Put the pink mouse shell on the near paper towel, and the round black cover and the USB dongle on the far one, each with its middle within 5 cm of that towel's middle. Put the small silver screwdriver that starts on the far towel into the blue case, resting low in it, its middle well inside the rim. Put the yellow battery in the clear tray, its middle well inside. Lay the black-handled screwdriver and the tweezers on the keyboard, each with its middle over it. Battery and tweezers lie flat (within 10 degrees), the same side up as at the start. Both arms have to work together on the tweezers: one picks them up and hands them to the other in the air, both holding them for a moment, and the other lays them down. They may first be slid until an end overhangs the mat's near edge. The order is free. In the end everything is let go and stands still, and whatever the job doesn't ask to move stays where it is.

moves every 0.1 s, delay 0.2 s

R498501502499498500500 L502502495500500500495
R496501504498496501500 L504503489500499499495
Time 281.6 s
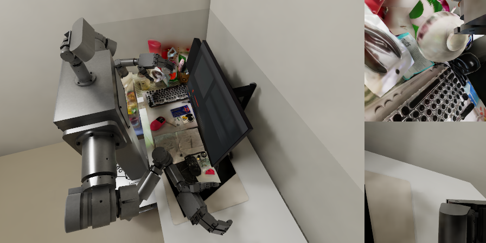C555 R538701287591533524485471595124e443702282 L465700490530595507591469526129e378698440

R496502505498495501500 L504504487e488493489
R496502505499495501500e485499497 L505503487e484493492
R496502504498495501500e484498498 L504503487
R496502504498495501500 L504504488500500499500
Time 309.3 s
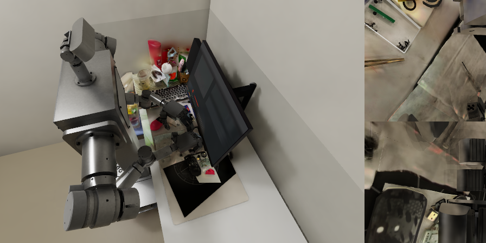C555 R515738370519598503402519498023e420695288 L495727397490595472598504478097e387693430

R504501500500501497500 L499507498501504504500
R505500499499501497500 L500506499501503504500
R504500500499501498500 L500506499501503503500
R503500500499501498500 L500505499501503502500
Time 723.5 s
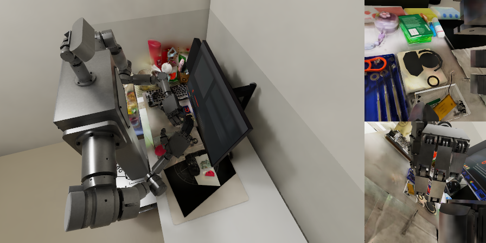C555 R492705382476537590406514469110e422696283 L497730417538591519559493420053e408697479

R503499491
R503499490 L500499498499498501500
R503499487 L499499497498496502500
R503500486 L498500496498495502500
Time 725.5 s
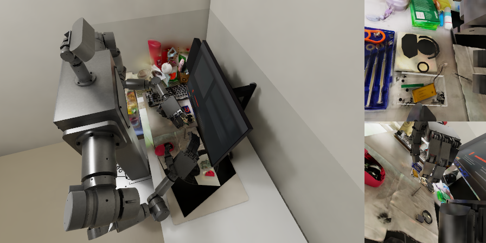C555 R499705355475537590406513469110e420696267 L496729411519597515578494438060e398700471

R504501486 L499500496498496503500
R502500491 L499500498499497502500
R501500497 L498499494497493504508
Re497499506 L497498489494488507508
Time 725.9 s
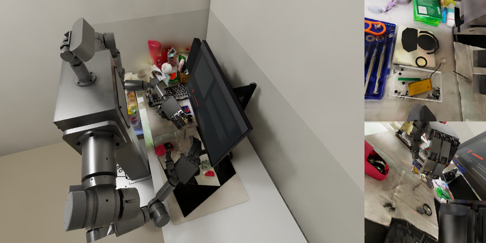C555 R500706350476537590406513469110e420696265 L495729410515598514582496442060e396700468

Re497499506 L497499487493486507500
L497499488493486507500
L496499487493486508508
L497499488494487508508
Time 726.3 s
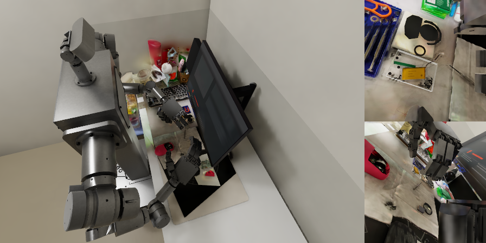C555 R500706350475537589406513469110e420695265 L494729406503600507591500458066e390700460

L497499488494487507500
L498498489494488506500
L498499492496492505500
L498499494497493504512e493493476
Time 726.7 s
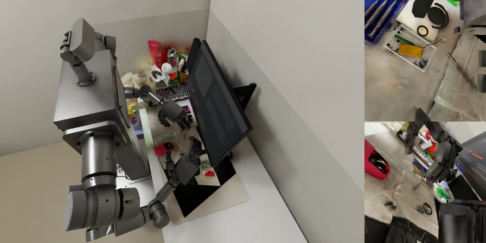C555 R500706350475537589406513469110e420695265 L493728400492600497597508476073e384698449

L498499492496491505512
L498499491495491505506
L499500496498495503500
L499500496498496503500
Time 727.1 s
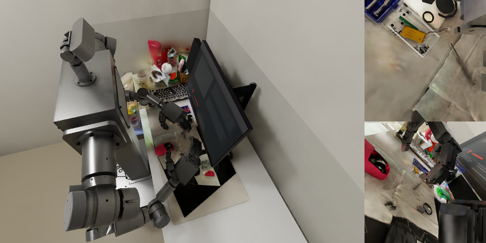C555 R500706350475537589406513469110e420695265 L492728397486598490598513487083e380695439

L499500495497494503500
L498500494497494503500
L498500494497495503500
L499500496498495503500
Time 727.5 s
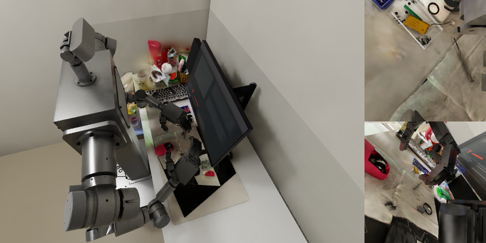C555 R500706350475537589406513469110e420695265 L492728395482597485598517494084e378692433

L500501497499497502500
L501503498
L501503498499499500500
L501503498
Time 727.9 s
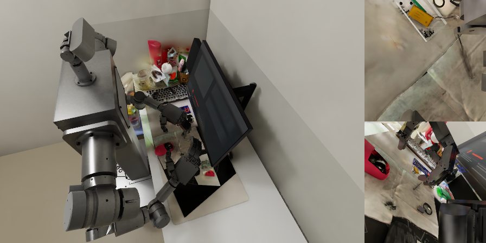C555 R500706350475537589406513469110e420695265 L491728394480596481598521500084e377689428

L501503499
L501502499500499501500
L500502499
L500502499
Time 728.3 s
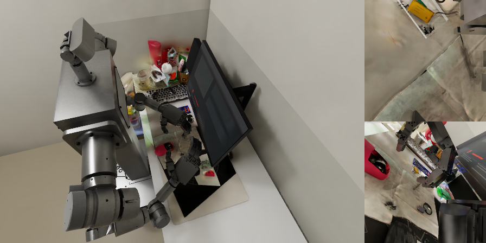C555 R500706350475537589406513469110e420695265 L491729393479596480598521501084e377690429

L501502498
L501502499499499501500
L500502499
L500502499
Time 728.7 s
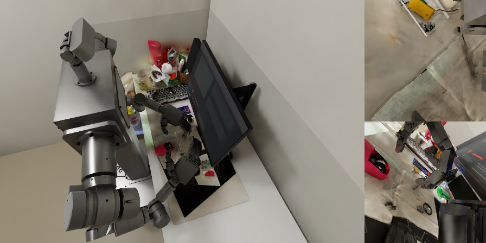C555 R500706350475537589406513469110e420695265 L492730392479595479597522502084e378689428

L501502499
L501502499
L501501499500499500500
L500501499
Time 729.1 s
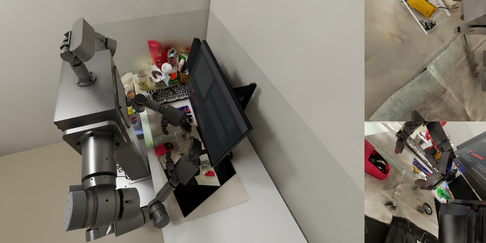C555 R500706350475537589406513469110e420695265 L492731392478595478597523502084e378689428

hold
hold
hold
hold
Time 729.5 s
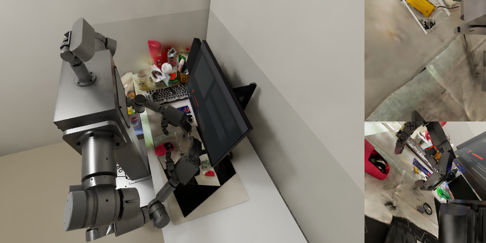C555 R500706350475537589406513469110e420695265 L492731391478595478597523503084e378690428

L500500500500500500460
L500500500500500500460
L500500500500500500484
L500500500500500500471
L500500500500500500508
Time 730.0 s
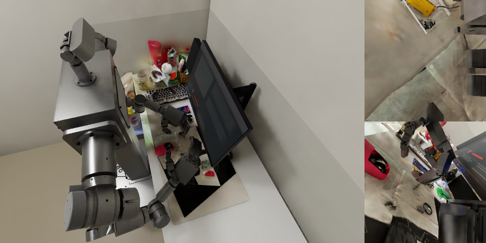C555 R500706350475537589406513469110e420695265 L492731391478595478597523503024e378690428

hold
hold
hold
hold
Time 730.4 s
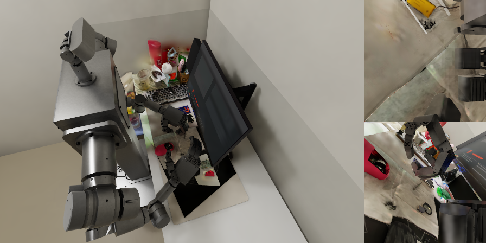C555 R500706350475537589406513469110e420695265 L492731391478595478597523503011e378690428

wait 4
L500500500500500500495
L500500500500500500495
L500500500500500500505
hold
hold
hold
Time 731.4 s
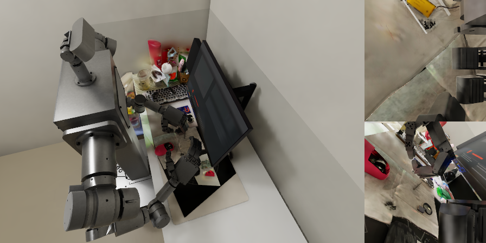C555 R500706350475537589406513469110e420695265 L492731391478595478597523503003e378690428

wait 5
L500500500500500500540
L500500500500500500540
L500500500500500500522
L500500500500500500508
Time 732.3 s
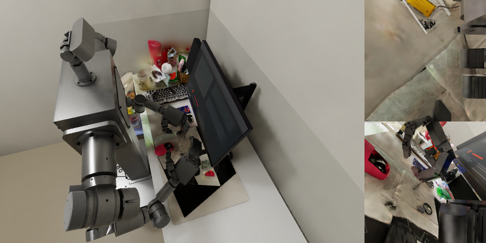C555 R500706350475537589406513469110e420695265 L492731391478595478597523503026e378690428

hold
hold
hold
hold
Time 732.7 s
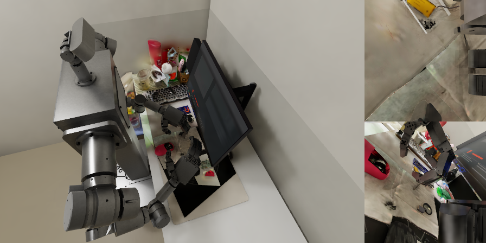C555 R500706350475537589406513469110e420695265 L492731391478595478597523503047e378690428

L500500500500500500538
L500500500500500500538
L500500500500500500516
hold
hold
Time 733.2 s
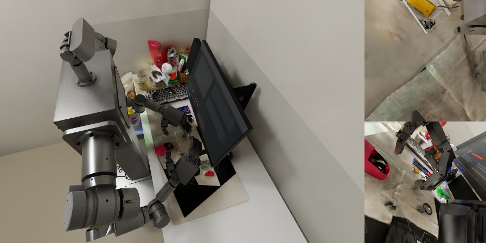C555 R500706350475537589406513469110e420695265 L492731391478595478597523503083e378690428

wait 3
L500503500
L500505500
L500506500
L500506500
L494503500
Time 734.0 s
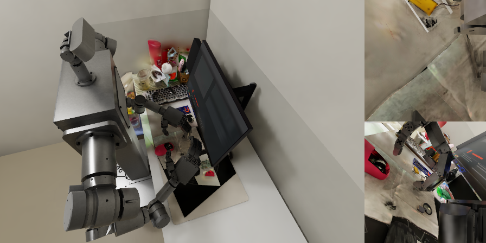C555 R500706350475537589406513469110e420695265 L492733391478595478597523503083e378690429

L488500500
L490501500
L490501500
L488500500500501500500
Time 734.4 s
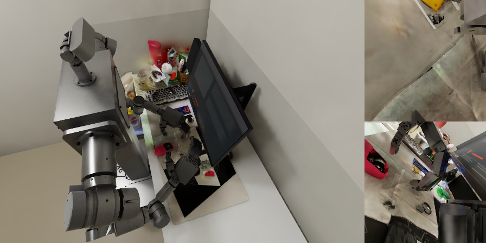C555 R500706350475537589406513469110e420695265 L489734391478595478597523503085e376691431

L491500500
L491500500
L489500500
L489501500500501501500
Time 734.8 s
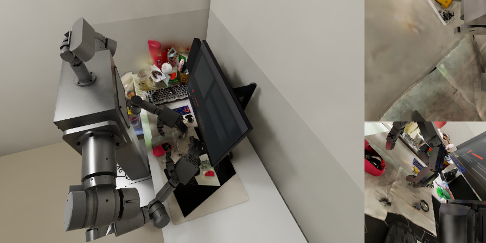C555 R500706350475537589406513469110e420695265 L486734391478595478597523502085e373690433

L490501500
L491500500
L492500500
L493501500
